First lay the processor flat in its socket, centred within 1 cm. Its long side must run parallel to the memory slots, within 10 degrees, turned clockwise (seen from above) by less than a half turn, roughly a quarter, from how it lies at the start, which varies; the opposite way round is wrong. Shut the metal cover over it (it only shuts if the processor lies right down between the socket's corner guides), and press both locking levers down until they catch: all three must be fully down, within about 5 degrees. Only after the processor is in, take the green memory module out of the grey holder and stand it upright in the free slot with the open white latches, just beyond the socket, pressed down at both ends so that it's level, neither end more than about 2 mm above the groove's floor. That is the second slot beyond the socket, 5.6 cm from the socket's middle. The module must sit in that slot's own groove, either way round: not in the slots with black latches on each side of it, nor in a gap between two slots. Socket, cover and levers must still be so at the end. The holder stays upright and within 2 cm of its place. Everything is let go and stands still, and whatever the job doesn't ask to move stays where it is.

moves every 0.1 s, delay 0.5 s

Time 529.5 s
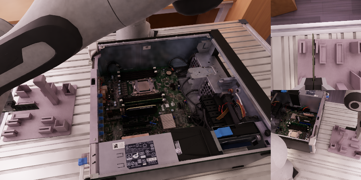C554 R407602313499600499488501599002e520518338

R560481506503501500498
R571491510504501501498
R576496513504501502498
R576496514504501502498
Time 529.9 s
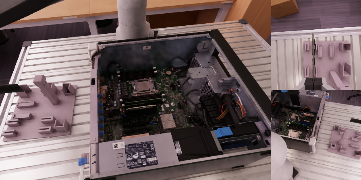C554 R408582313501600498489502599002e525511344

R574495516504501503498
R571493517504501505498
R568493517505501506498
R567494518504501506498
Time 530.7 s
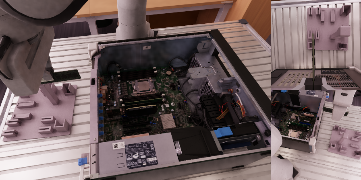C554 R452577318506600497486504599002e555509373

R563503524501502507498
R556509521499502507498
R550515518498502506498
R538529513498502506498e499529561
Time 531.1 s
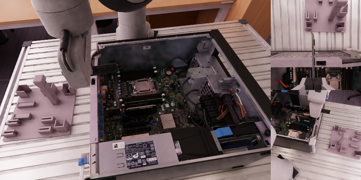C554 R475577324507600500484501599002e566516396

R529541509498502506498e496522547
R516552504498503506498
R507557500499503505498
R501553497499503505498
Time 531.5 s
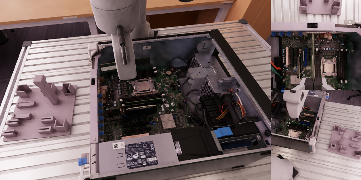C554 R495581331505600502483499599002e570524419

R499549495499503504498
R500541493499503502498
R500535492
R501528492
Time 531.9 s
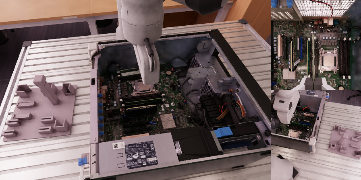C554 R503595335503600501483499598002e570530432

R502524491
R503519490
R504516489
R504512489
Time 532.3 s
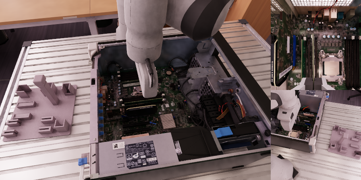C554 R502608336500600501484499599002e570534432

R504510489
R504508490
R504507490e501490487
R503506490e501490487
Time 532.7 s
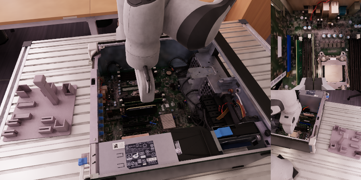C554 R502613337501600501485499599002e571534431

R504506490
R504506490
R504506491
R502504494
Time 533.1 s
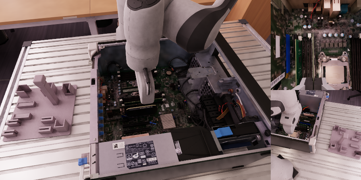C554 R502614336501600501485499599002e571534430

R501502497
hold
hold
R499499502
